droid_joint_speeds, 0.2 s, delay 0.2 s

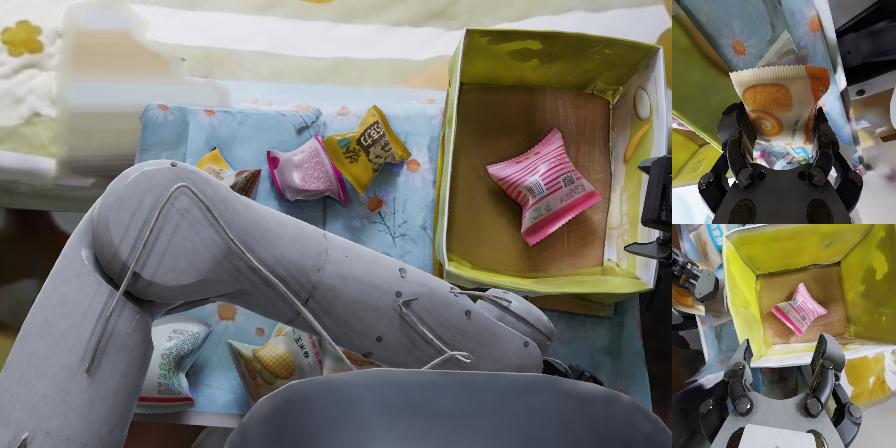R joints 48 -33 -82 -95 -36 -39 -17, 379 -292 187, 11 63 -76, 98 -18 0, 86. L joints 3 -101 24 -89 23 -12 -58, 204 -140 101, -1 -14 -99, -86 50 -6, 78. Camera 198 33 1054, 16 1 -99, 7 -100 0

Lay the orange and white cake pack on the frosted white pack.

[0.00, 0.00, 0.00, 0.00, 0.00, 0.00, 0.00, 0.29, 0.03, -0.01, 0.00, 0.03, 0.03, -0.01, -0.01, 0.38]
